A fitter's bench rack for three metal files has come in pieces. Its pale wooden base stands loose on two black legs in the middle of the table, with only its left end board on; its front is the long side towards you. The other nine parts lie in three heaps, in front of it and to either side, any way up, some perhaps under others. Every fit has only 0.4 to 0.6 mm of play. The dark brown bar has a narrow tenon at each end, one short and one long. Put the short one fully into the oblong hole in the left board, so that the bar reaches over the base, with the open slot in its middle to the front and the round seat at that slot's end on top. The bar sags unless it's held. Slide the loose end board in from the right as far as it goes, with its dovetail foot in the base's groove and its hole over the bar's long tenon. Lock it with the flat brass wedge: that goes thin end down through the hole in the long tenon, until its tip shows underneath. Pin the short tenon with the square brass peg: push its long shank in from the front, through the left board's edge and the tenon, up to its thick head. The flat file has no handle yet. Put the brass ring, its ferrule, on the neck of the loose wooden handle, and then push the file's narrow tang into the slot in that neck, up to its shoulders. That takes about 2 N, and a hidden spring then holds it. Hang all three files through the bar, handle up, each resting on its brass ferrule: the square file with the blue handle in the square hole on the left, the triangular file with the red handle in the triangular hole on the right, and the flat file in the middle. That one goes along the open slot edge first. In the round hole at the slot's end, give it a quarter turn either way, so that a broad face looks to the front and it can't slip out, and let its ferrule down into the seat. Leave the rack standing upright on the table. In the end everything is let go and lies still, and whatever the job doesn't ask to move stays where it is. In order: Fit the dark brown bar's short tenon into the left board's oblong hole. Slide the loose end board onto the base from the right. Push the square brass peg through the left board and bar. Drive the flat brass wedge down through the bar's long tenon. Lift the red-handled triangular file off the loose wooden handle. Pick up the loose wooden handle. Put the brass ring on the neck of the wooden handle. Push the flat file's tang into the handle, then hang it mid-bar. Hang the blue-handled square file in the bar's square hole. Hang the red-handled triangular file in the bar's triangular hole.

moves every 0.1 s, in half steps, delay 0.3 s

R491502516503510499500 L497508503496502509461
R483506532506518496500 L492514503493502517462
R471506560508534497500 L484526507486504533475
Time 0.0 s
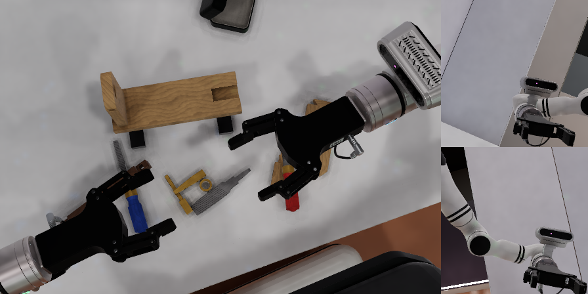C579 R505672276412496453453520586065e584652268 L482672268590499544541463416064e442649202

R462502582510548496500 L479538509480508544493
R462494599504560500500 L471544512478510554500
R462486608498566506500e492520408 L469550513473510560500
R470480600485566511500e520510413 L468550515474510563500
R482476596474564515500 L468550515474512563500
